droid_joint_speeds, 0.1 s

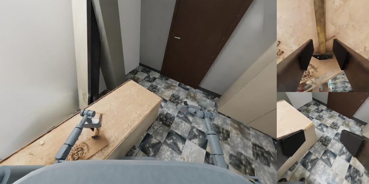R joints 114 -76 -87 -79 16 51 -8, 635 -432 252, 74 -4 -67, -1 -100 5, 88. L joints -102 -94 95 -78 3 85 -9, 446 412 78, 0 0 -100, 6 -100 0, 45. Base. Camera 72 0 1016, 69 0 -72, 1 -100 1

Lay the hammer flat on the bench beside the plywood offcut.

[0.00, 0.00, 0.00, 0.00, 0.00, 0.00, 0.00, 0.00, -0.08, 0.01, -0.01, 0.61, -0.01, -0.56, -0.10, 0.50, 0.000, 0.000, 0.00]
